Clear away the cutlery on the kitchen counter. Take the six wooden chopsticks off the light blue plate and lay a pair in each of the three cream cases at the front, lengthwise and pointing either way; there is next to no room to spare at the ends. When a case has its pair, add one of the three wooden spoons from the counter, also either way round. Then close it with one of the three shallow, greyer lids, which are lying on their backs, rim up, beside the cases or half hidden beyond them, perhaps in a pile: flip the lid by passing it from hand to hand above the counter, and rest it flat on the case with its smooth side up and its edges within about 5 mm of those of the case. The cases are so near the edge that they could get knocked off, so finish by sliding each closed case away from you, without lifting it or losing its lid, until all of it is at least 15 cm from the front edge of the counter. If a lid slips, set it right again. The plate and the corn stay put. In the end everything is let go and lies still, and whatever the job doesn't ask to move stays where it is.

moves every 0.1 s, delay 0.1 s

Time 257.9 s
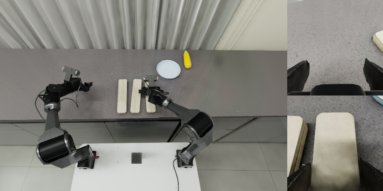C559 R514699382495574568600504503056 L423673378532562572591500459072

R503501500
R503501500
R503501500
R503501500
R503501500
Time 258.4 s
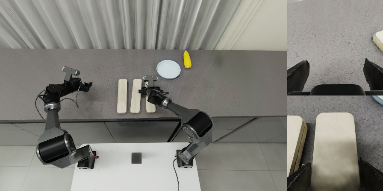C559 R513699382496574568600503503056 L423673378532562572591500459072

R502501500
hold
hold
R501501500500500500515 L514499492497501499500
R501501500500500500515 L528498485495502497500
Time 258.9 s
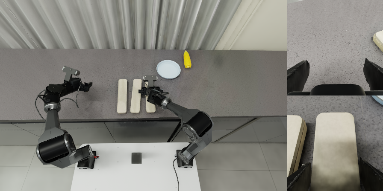C559 R514699382497574567600502502060 L424673378532562571591499460072

R501494500500500500510 L547506472487502495500
R500486500 L559513463481501494500
R500473500 L560522455476498495500
R499461501 L554527451474495497500
R519465494498496499500 L542528452476492501500
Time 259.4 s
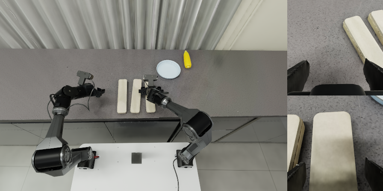C559 R514695382499576565600502500069 L446679363538576553590482461072

R538476488494494498500 L533526454479489504500
R549488481492490498500 L523523460485487507472
R550496476491488499500 L517520465489485509472
R541498475493485501500 L513516473495484510461
R533496476495484503500 L510513479500483510475
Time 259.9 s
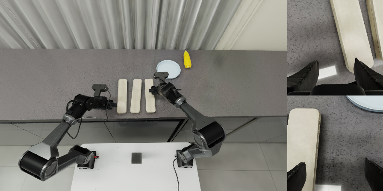C559 R532690374494584554599500510069 L459688345525589537596480482033

R524493478501483506500 L511508485507483508487
R520490480505482507500 L512505490511484506500
R515486485510483508500 L518504495516486504500
R512483490514484508500 L522504498518488503500
R512479495519486508500 L520511503517492504500
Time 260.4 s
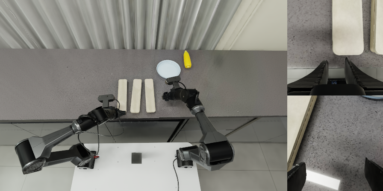C559 R542687365478582552595506532069 L467691336514588546599484500020

R512477499522488507500 L516518507515495505500
R512479504522492505500 L508513510512498506500
R512482507521495504500 L503504511510501506500
R507488508514498504500 L500497512508503506500
R503492508508500505500 L498496512508503506500
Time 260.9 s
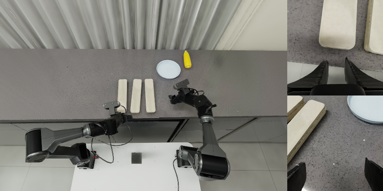C559 R548680363465565567587497549069 L473697335509584554598483509020

R499495507504502506500 L497496512508504506500
R499497506502503506500 L497495512508504506500
R498498505501503506500 L497495511507503506500
R498497506501503506500 L498496509506503505500
R499498505501503506500 L498497506504502503500
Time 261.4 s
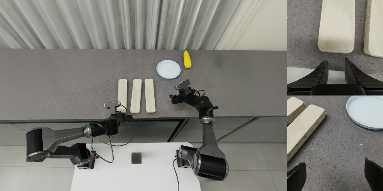C559 R548679364464563568587497549069 L473697337508582557599486506020

R500498505501502504500 L498497504503501502500
R500500504500502503500 L498498502
R500501502
hold
hold
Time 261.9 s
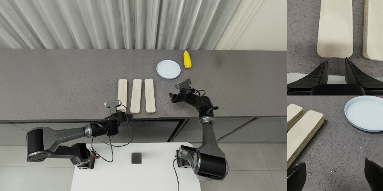C559 R548679365463561570588500547069 L473696338508580559599488504020

hold
hold
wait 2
R486498489497499502500 L500510501
R473496479494498503500 L500519501
R462503465486499504500 L500523505
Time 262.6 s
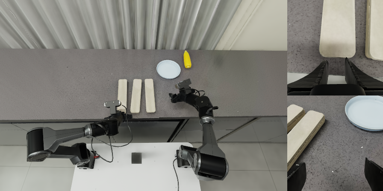C559 R545678363461562568588504547069 L471698338506581559599490504020

R459512457479500504500 L502521509
R465520456475504502500 L502512514
R473522459475508499500 L502506517
R483520466480513495500 L501501525
R490517472485516493500 L502499534
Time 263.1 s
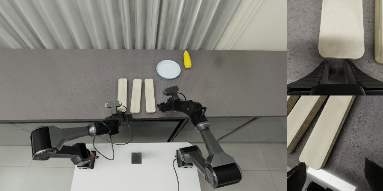C559 R530685347460579547589521541069 L471704342506581559599489505020

R494511482491518492460 L504496540
R496508489496519491460 L505496542
R494504497502520492465 L506495542501501496500
R491502504507520493485 L506494541501500495500
R483500510513519495495 L506494541501500495500
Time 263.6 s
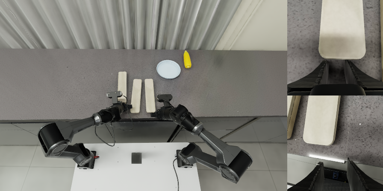C559 R524692336479589541598518510021 L471704359504580559600492503020

R477499513517518496500 L506493542501500495500
R477505515517513496500 L506494539500500495500
R479510516516509495500 L506496536500500495500
R489506515513503495500 L506496524500500495500
R496499514511499495500 L507496513500499494500
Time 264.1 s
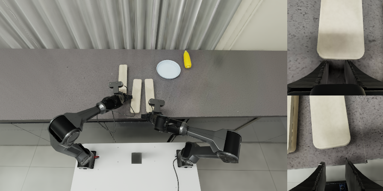C559 R515697336491585552598515491021 L471704372504581559600493503020

R501493513510496495500 L506496505500499494500
R503492513509496495500 L506495502500498494500
R503492513509496495500 L506496502501499494500
R503492513509495495500 L506496502501498493500
R503492511508496495500 L505496502501499494500
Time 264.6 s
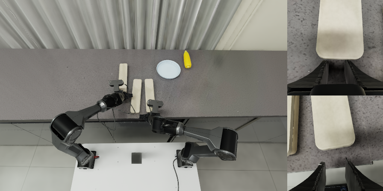C559 R514698337492583555599515491021 L471704374505581559600492503020

R503494509507497496500 L504496501500499495500
R502495507505498497500 L503497500
R502497504503499498500 L502497500
R502499502 L501497500
L501498500
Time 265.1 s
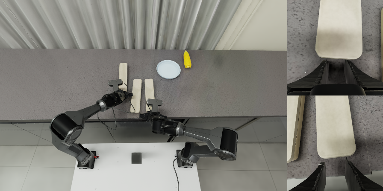C559 R514696339493580559599512495021 L472704374507581558599488505020

L500498500
L500498500
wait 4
R500509501
R500518501
R500522504
R498520508
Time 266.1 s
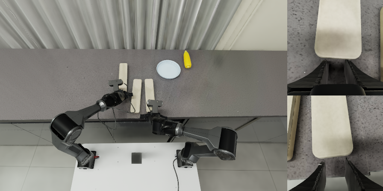C559 R515700339494580559599511495021 L472704374507581558599488505020

R498512512 L500487489
R498505515 L501475479
R498501523 L495475460500503500500
R498499530 L488481446499505500500
R496497537 L486484437499506498500
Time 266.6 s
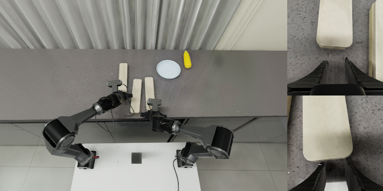C559 R516704345495580559599511494021 L472696367510580559599486502020

R496496539 L488484435500506497500
R495495539501499502500 L514482446500504495500
R494495538501499503500 L537483457500502494500
R494494539501499504500 L554500469499500499500
R494493540501499504500 L559513477499499504500
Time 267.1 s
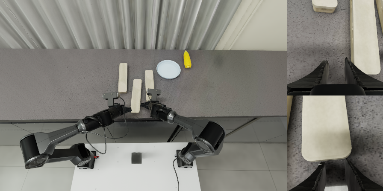C559 R516704363496580560599509495021 L479687342522578558597477494020

R493495536500499504500 L545527487499498508500
R493497533500499504500 L529532494500498509500
R493497521500500505500 L513523500501498507500
R494497510500500505500 L505512503502499505500
R494497503500500505500 L501505504502499504500
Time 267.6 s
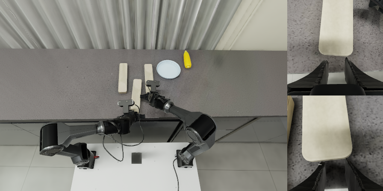C559 R516704374496580560600508496021 L491695337517581556598482496020

R494497501500500505500 L501503504502500504500
R494497501500501505500 L501503504502500504500
R494497501500501505500 L500503505502500504500
R494497501500500504500 L499503504502500503500
R495497500500500503500 L499501503
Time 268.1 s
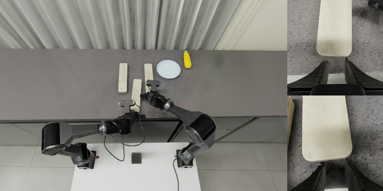C559 R516704374496580560599509495021 L492696338517581557598483495020

R496497500
R497498500
R498498500
R498498500
R498498500
R499498500
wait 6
R500487490 L499510500
R500475480 L499519501
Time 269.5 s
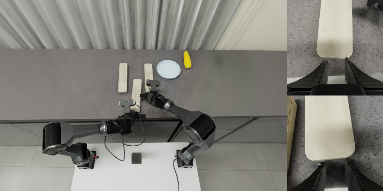C559 R515704374494580559599511495021 L491696338516580558599484495020

R514459479502498502500 L499524504
R529450484504497503500 L500525507
R543454486504493502500 L500517511
R549464483503491500500 L498510515
R546477480502487498500 L498506523
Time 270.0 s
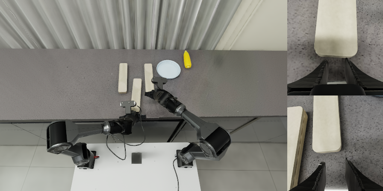C559 R524685367487577562599516501021 L492703341516580558598483495020

R539484480502485497500 L498503531
R530487482505483497500 L501500537
R524488485507482498500 L503499539
R518488490510482498500 L503498539
R515488494512483498500 L503497539500501498500
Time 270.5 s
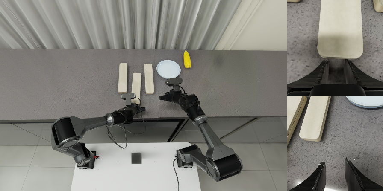C559 R539677360476574563596510525021 L491704356513580558599487496020

R513490500515484498500 L504496539
R514491505516486498500 L504495539500501497500
R514499512513489499500 L504496536500501497500
R515505517510492500500 L504497532500501497500
R512514518504496503500 L504497520500500496500
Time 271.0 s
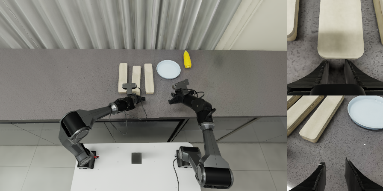C559 R546673361467562571589495545021 L491704371512580558599489495020

R509521518499498505500 L504497510499500496500
R503518512497500507500 L504497503499500495500
R500511508497501507500 L504497500499500495500
R497506505498502508500 L504497499499500495500
R497505504498502508500 L504497499499500495500
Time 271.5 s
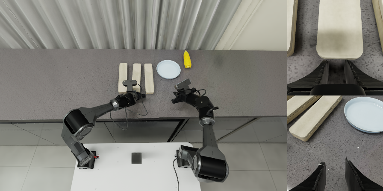C559 R549678364465562570587493549021 L491704374512580558599488495020

R497504503498502508500 L503497499500500496500
R497505503497502507500 L502498499
R497504502498502506500 L502498499
R497502501498501505500 L501498499
R498501500499501503500 L500498499
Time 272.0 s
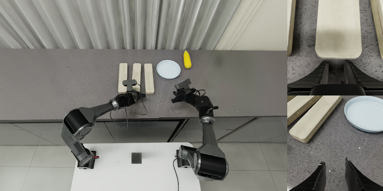C559 R548679365463561570588498547021 L492704374514580558599486495020

hold
hold
hold
hold
L499487489
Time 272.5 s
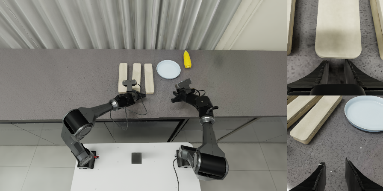C559 R548679365463561570588500547021 L492704374515580558599485496020

L500475479
L485461482501502499500
L470452490502504498500
L452456494502508500500
L441463495501511502500
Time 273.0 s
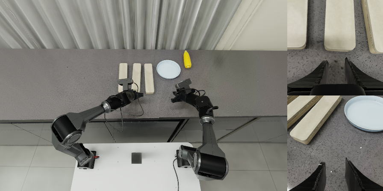C559 R548679365463561570588500547021 L487691369519579559598481494020

L442473492502514503500
L448478490503517503500
L458482489505518503500
L465484490508518502500
L471485493511518501500
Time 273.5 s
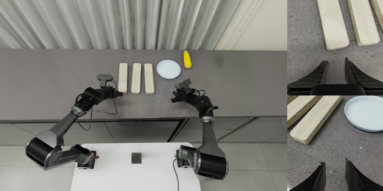C559 R548679365463561570588500547021 L461679363528577557595485473020

L474486496513517501500
L477487501516516501500
L478488505518514501500
L477495512518511502500
L476500518517509502500
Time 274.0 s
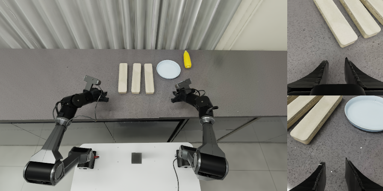C559 R548679365463561570588500547021 L448674360538567564587497451020

L481510522509505500500
L487517523503502497500
L495515519498500495500
L500511514497499494500
L502504511498498494500
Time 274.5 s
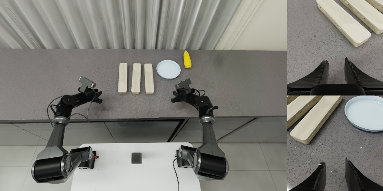C559 R548679365463561570588500547021 L442678364540563566583505445020

L503502510499498494500
L503502510499498493500
L503502510498498493500
L503501508499498494500
L502499505500499496500
